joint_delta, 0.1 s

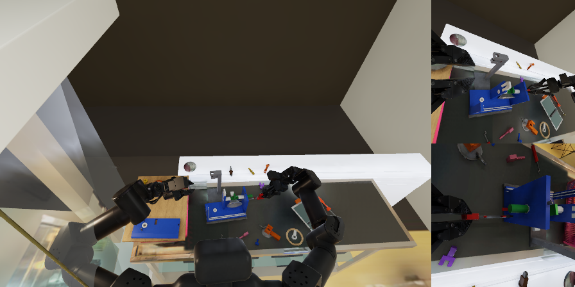R joints -62 -46 53 -56 -6 -7 88, 536 -296 70, -3 51 -86, 99 12 4, 10. L joints -69 65 -45 -137 44 62 -35, 466 110 287, 47 -55 -69, -88 -20 -44, 22. Camera -85 24 1179, 68 -4 -73, -3 -100 2

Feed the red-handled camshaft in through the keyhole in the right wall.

R485521508521504514519490 L500500500500500500500501
